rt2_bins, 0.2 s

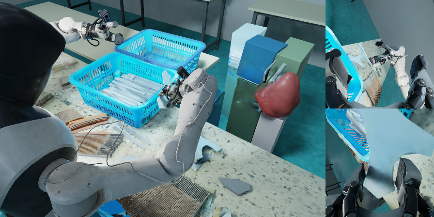R 556 -96 230, 5 77 -64, 37 -60 -71, 55. L 620 221 432, 54 -84 -1, -42 -28 87, 102. Camera -126 -639 888, 60 49 -64, 63 -78 0

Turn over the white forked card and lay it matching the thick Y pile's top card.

0 128 110 114 111 121 129 177 128 128 128 128 128 128 38
